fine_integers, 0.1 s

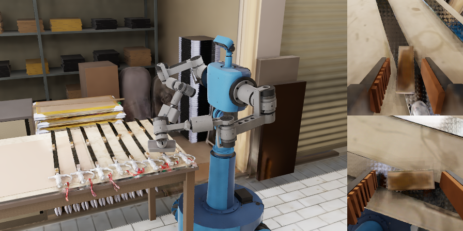R 369 -116 26, 52 16 -84, 32 -95 2, 55. L 458 158 28, -24 -76 -60, -95 31 -1, 27. Camera 950 1673 806, -32 -88 -34, -94 35 0
36879,-11604,2586,-28989,-4871,-8635,5525,45813,15820,2840,13512,-18734,6813,2709

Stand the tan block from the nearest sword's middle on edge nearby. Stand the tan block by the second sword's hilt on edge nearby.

36866,-11585,2385,-28975,-4910,-8629,5347,45690,15802,2643,13524,-18725,6815,2717
